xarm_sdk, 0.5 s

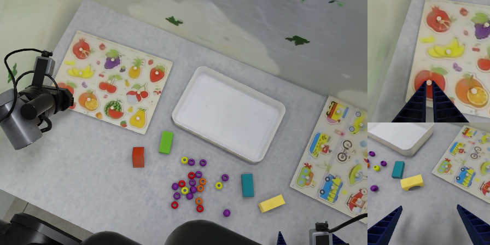R 255 -217 82, 61 36 -71, 51 -86 0, 103. L 346 503 20, 55 15 -82, 26 -97 0, 12. Camera 124 33 1119, 24 11 -96, 41 -91 0
right.set_servo_cartesian([254.8, -217.3, 81.8, -179.7, -44.9, 30.3])
right.set_gripper_position(847)
left.set_servo_cartesian([346.0, 503.1, 20.4, 179.9, -34.9, 15.2])
left.set_gripper_position(100)

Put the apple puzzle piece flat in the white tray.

right.set_gripper_position(850)
left.set_servo_cartesian([346.5, 502.7, 29.4, 179.8, -34.9, 15.1])
left.set_gripper_position(0)
